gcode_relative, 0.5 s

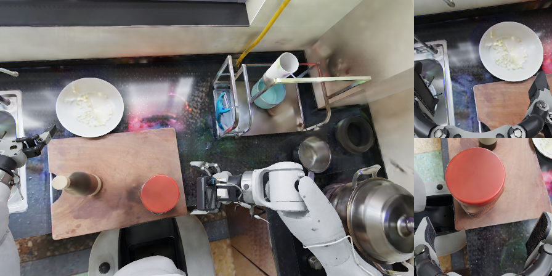R 245 -133 222, 11 81 -58, 99 -17 -4, 120. L 457 237 221, 82 -13 -56, -15 -99 1, 121. Camera 279 -41 847, 14 -24 -96, -16 -96 22

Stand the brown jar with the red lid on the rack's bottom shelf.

T1 G91 G1 X-3.4 Y17.3 Z-2.2 A-0.1 B-0.2 C2.7 S120.6
